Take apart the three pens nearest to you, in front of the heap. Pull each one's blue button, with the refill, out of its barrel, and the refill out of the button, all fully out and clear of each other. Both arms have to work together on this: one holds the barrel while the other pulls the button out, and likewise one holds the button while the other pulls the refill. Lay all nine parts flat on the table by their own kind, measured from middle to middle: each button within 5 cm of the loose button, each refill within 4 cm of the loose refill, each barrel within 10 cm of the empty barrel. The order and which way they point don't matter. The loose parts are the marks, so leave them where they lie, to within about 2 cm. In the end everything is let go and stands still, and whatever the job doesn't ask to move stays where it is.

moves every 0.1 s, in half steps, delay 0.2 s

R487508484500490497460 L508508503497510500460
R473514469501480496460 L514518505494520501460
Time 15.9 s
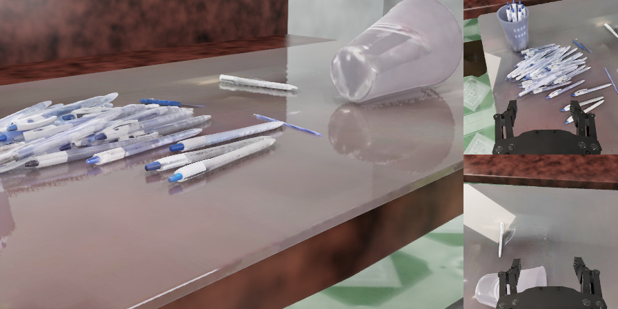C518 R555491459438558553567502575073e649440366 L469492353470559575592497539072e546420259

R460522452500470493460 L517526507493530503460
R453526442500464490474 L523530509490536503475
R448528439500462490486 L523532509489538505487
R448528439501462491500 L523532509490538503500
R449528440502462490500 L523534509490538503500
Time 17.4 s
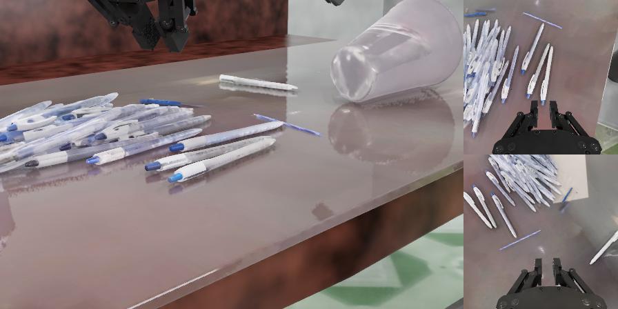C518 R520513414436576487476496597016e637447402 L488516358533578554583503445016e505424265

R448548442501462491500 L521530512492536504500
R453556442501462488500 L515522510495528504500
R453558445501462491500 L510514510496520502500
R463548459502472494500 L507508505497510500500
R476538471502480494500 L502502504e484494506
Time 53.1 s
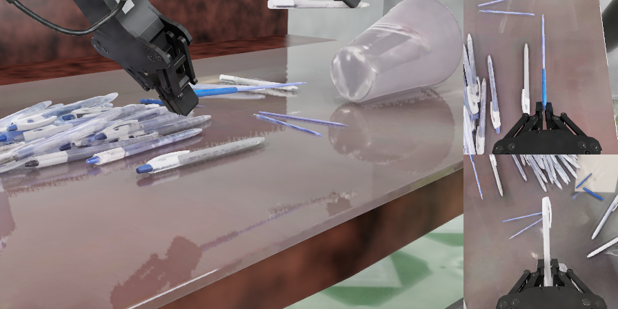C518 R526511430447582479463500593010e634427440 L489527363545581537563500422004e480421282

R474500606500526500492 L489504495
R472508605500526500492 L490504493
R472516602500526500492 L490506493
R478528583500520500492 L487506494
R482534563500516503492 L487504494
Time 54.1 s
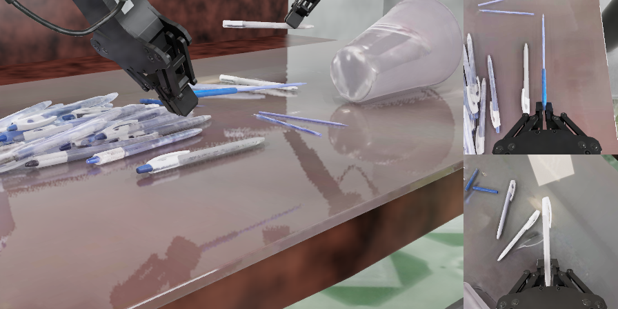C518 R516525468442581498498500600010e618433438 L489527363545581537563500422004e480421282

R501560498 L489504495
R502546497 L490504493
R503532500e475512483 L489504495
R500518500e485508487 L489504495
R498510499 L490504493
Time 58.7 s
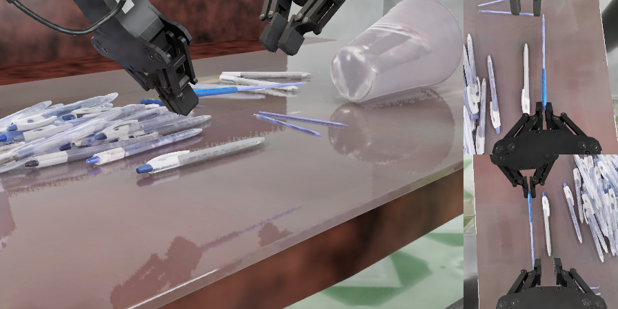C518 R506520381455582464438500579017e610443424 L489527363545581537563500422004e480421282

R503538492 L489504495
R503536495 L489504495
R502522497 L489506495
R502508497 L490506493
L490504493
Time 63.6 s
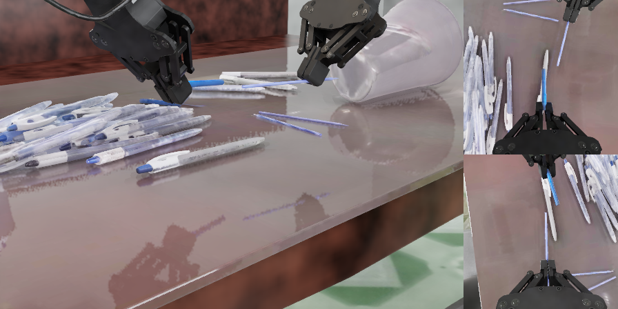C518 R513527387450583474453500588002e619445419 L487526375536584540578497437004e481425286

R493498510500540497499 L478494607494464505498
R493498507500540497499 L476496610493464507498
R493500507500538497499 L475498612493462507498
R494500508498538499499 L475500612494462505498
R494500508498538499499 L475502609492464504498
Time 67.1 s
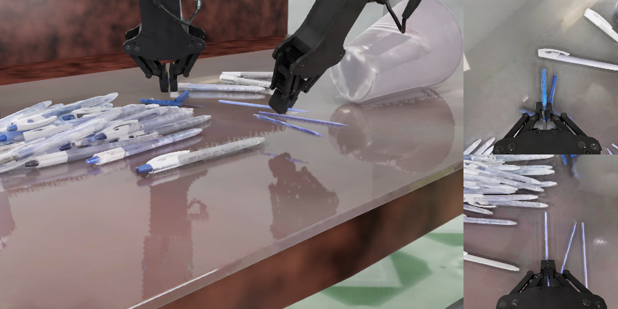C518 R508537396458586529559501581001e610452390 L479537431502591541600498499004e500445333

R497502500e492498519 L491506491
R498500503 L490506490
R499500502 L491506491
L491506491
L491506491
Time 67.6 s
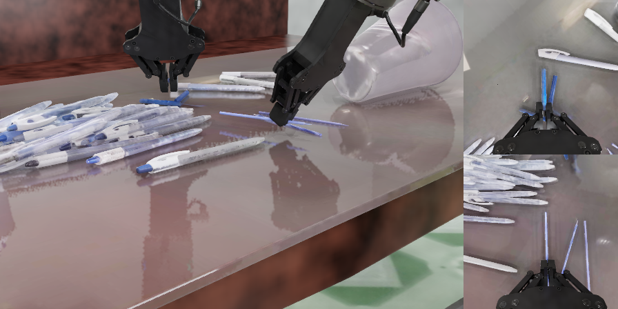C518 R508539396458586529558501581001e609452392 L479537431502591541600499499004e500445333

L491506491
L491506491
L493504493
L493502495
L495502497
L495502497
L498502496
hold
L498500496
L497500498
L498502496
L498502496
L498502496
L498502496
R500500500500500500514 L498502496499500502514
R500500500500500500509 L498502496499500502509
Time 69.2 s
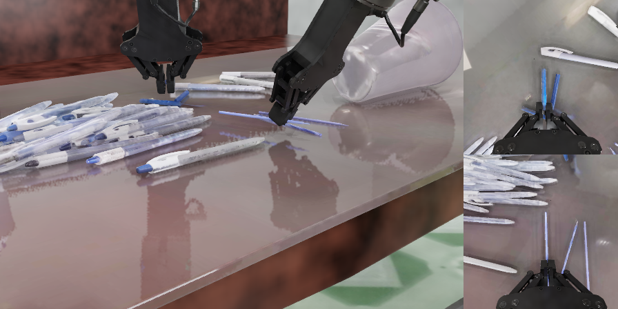C518 R508539396458586530558500581001e609452392 L479538431501591541600499499004e500445334

R500500500500500500505 L500502497500500500505
hold
hold
hold
R498478496500494500500 L498474496501504498500
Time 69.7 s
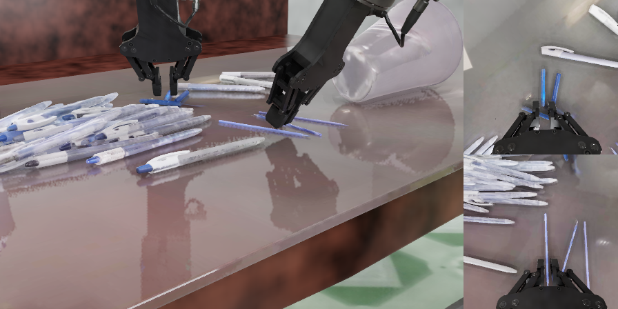C518 R508539396458586530558500581009e610452393 L478538431500591541600500499012e498444331

R496458495500488500500 L498448496503510500500
R491460489499476502507 L490432476506522499505
R489474485500468503507 L490430451507530497505
R488486486500464503505 L475458424506532499500
R487492484500462503500 L477482415507536497500
R489494488500464503500 L474498401506536499500
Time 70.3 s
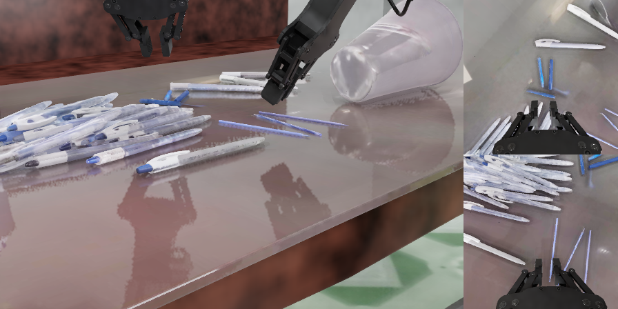C518 R506532392451585519538501593015e612451400 L476523422512589544598498478016e490441319

R490496486500464503500 L473500400506534499500
R489498488500464503500 L474504401504534498500
R489500488500462503500 L473504403505534496500
R489500488502462501500 L473504400505534496500
R491502489502464501500 L471504399504532498500
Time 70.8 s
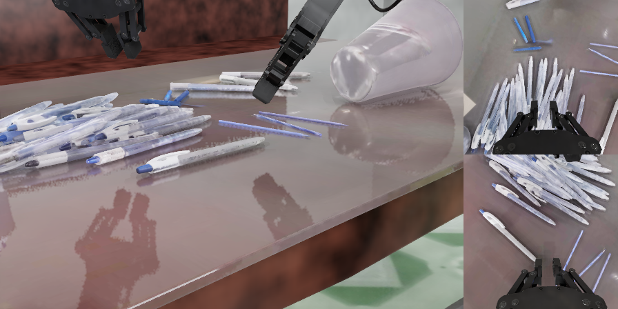C518 R502530388445584501505502600015e610448412 L471522398529585544585498447016e480432303

R490500486502464501500 L472504404504532498500
R492502490502464501500 L474504408504530498500
R491500489500464503500 L477504428504522498500
R491500489500464503500 L482502449503516500500
R489500488502464501500 L491502474500508500500
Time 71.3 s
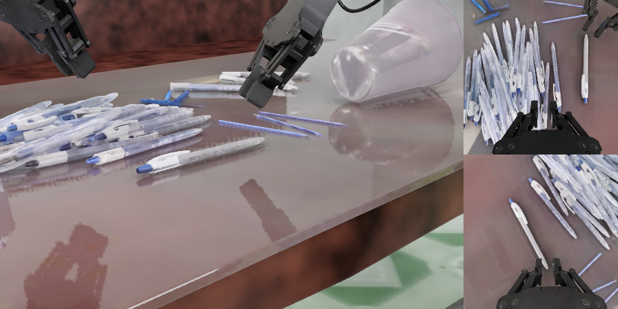C518 R500531384447583482471502596015e603443422 L465522375543582538566500425016e476426296

R488500486502464501500 L496500492
R488500486500464503500
R491500489500466503500
R493502493502474501500
R493502495502480501500
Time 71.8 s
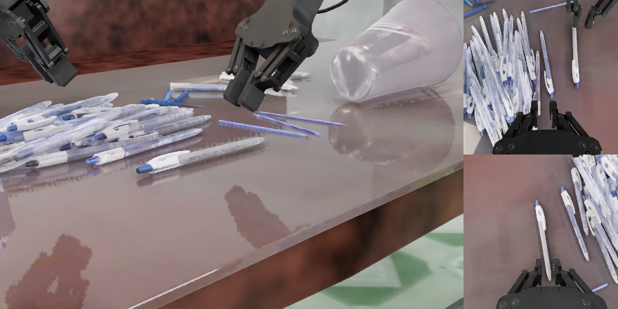C518 R498531379454582466441501581015e594437427 L464523372544582536564500423016e476425295

R497500498502490501500
Re502504497
hold
R502500497
hold
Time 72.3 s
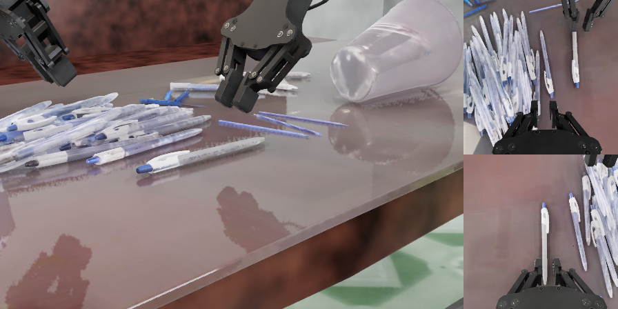C518 R497531379456582463434499576015e590435428 L464523372544582536564500423016e475425295

hold
R501500496
R501500496
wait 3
R501512498
R501526498
R504530498
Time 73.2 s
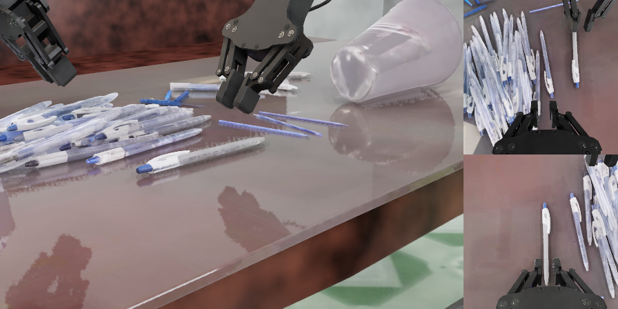C518 R497532379456582463435499576015e590436427 L464523372544582536564500423016e475425295

R506528499
R503524500
R501524498
R501518498
R504514498 Le490490503
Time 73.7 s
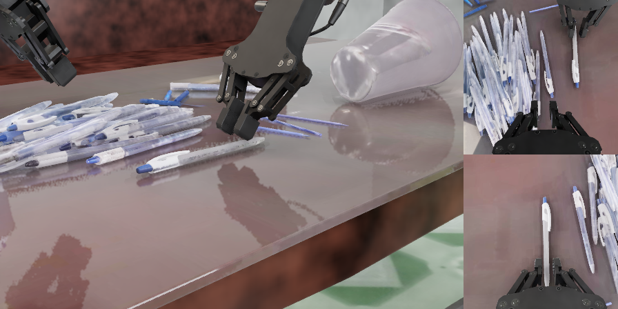C518 R497538379456582463435499576015e588437424 L464523372544582536564500423016e475424295

R503508500500500500484 Le490490503
R501504498498500499484
R501500498500500500492
R500500500500500500492
R502502501500500500492
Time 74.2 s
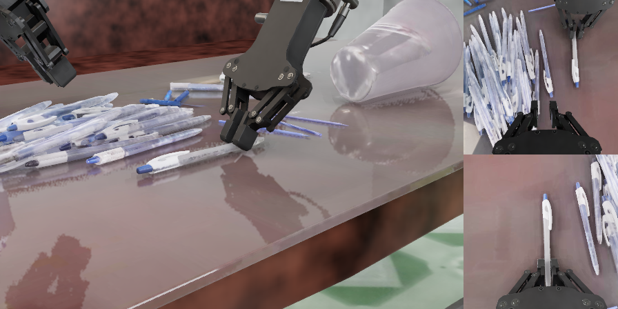C518 R497539379456582463435500576009e588437423 L464523372544582536564500423016e474423295

R503480502
R503456502
R518444523 L520504502
R536442540 L542508503
R551460553500502500492e571488548 L571516496
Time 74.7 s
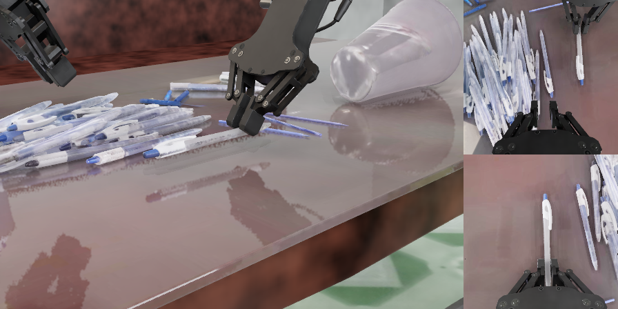C518 R499533379457582462435500576009e593436427 L465523373544582537564501423016e475423294

R551470553499504502492e571490538 L587518495
R541480539 L591518496
R532486527 L586516497
R512490511 L566512497
R501494506 L549510496
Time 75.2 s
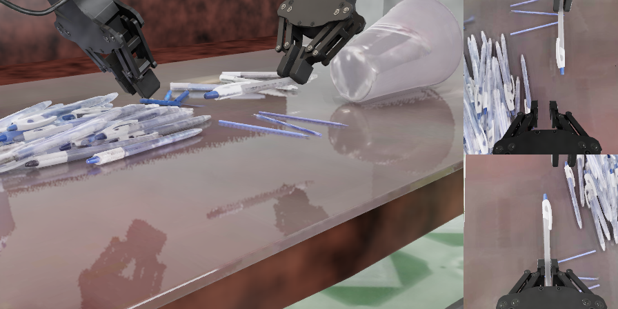C518 R511527391456582463436500577009e606433437 L484526374544582537564501423016e477424289

R496496499 L524506497
R497496500 L511504498
R497496500
R497496500
R496498502
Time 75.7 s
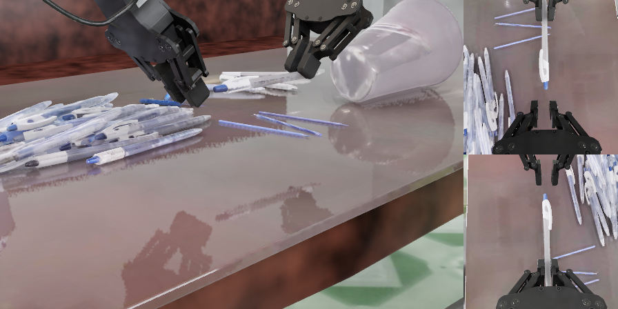C518 R512526391456582463436500577009e607432438 L490528373544582536564500423016e479425288

R496498502
R498498503
R497496500
R497496500
R496498502
R496498502
hold
R497496500
R497496500
R498498503 L510500507
R498498503 L521500515
R497498500 L528500520
R497498500 L525500517
R496498502 L515498510
R498498503 L507498507
R497498500 L502498504500500500484
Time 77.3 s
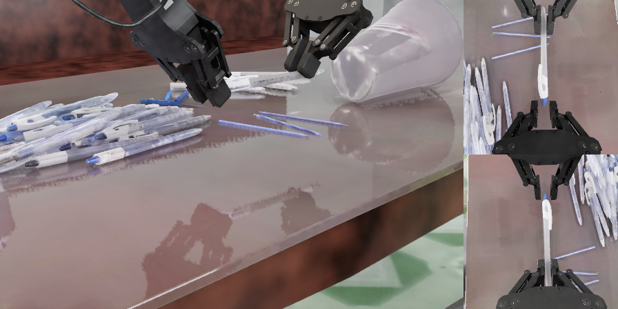C518 R512526391456582463436500577009e607432438 L495528377544582536564500423016e480426289

R497496500 L502498501500500500484
R497496500 L500498503503500500493
R499498502 L500498503503500500493
L502498501500500500493
L500498500
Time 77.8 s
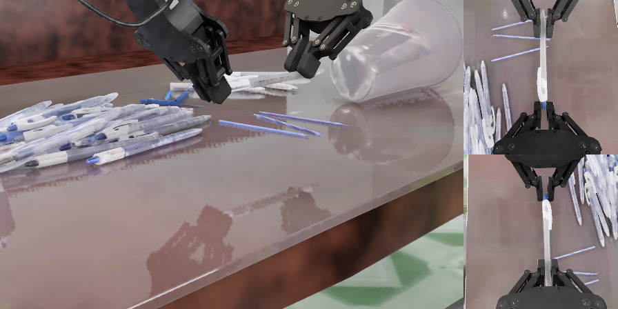C518 R512526392456582463436500577009e607432438 L495528377544582536564500423008e480426289

R497498500
R497498500
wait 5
L502500501500500500514
hold
hold
L500500500500500500492
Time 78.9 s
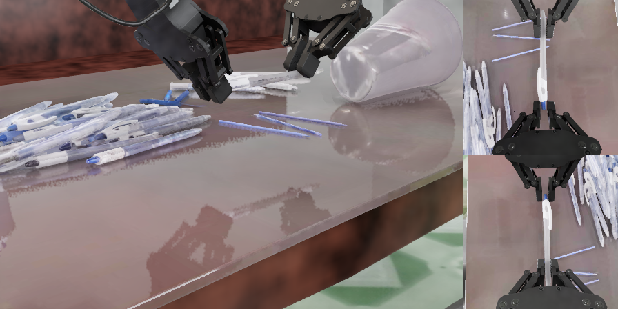C518 R512526392456582463436500577009e607432438 L495528377544582536564500423019e480426289

L500500500500500500491
L500500500500500500494
hold
hold
hold
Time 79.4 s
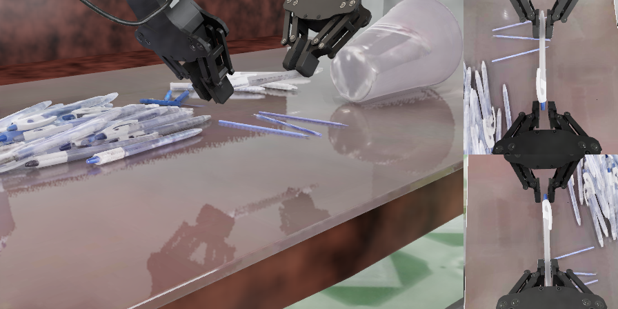C518 R512526392456582463436500577009e607432438 L495528377544582536564500423012e480426289

L498500499
L497500498
L497500498500500500488
L498500499500500500488
L498502499500500500493
L498502499500500500493
L498500499500500500493
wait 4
L498502499500500500514
hold
hold
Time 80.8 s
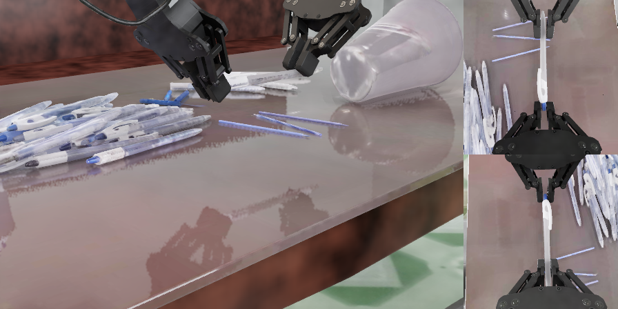C518 R512526391456582463436500577009e607432438 L495528377544582536564500423010e480426289

L500500500500500500492
L500500500500500500490
L500500500500500500494
hold
hold
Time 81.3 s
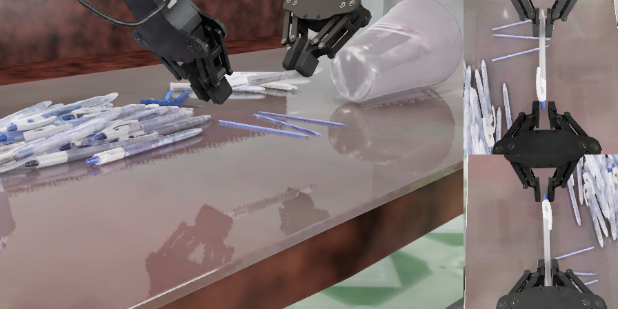C518 R512526392456582463436500577009e607432438 L495528377544582536564500423011e480426289

hold
L497500498
L493500495
L495500497
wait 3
L498500499500500500489
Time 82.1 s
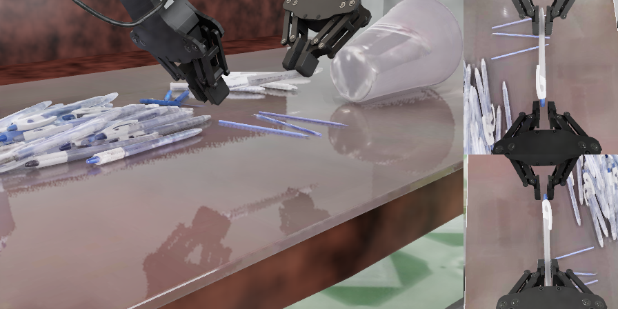C518 R512526392456582463436500577009e607432438 L494528376544582536564500423011e480426289

L498500499500500500489
hold
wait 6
R505500506 L495500497
R510500510 L490500490
R526500523 L475502480
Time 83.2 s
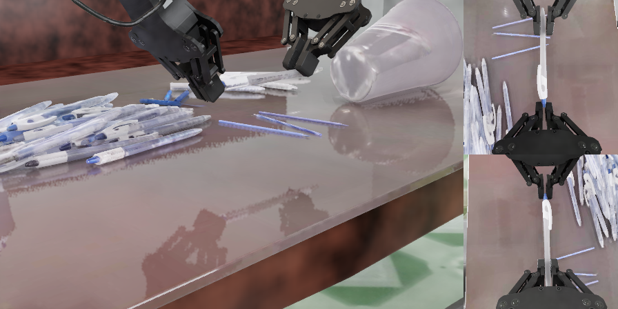C518 R512526391456582463436500577009e608432438 L494528376544582536564500423004e479425288

R537500531 L465500470
R547500538 L456502462
R550498540 L453502459
R546498535 L458502466
R539498532 L465500473
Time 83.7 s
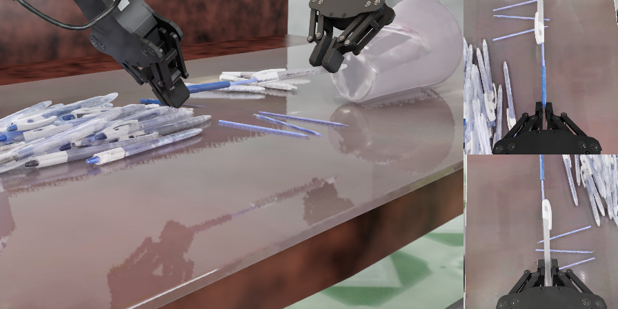C518 R521526400456582464437500577009e615429442 L485528368545582536563500423004e478423287

R512492525501508498492 L483500486
R488488524501518496492 L495500497
R470480525500528497492
R465480532500534497492e509518484
R464480534500534497492e507520480
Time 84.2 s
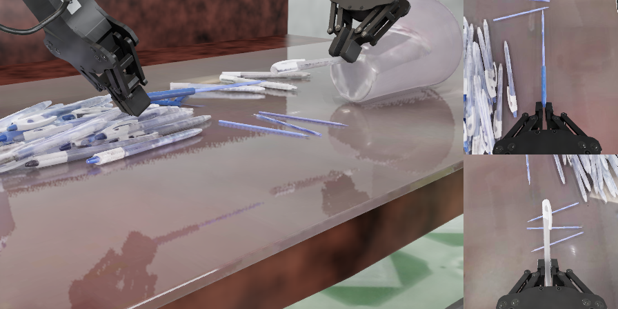C518 R523524409454584471447500585009e620428443 L480528365544582536564500423004e477421286

R465480536499536494492
R468484539499536494492
R470486543500534497492
R478494545501536496492
R480498552501536496492
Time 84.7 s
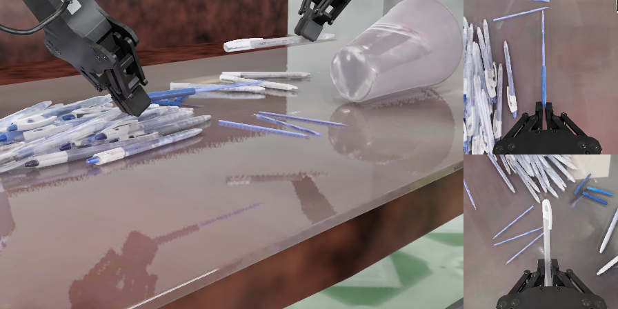C518 R515521421451586488477501597009e620432439 L480528365544582536564500423004e477421286

R483506549499536494492
R485512553499536494492
R487530540498530496492
R491544533500526497492
R497554515500518497492e478524465
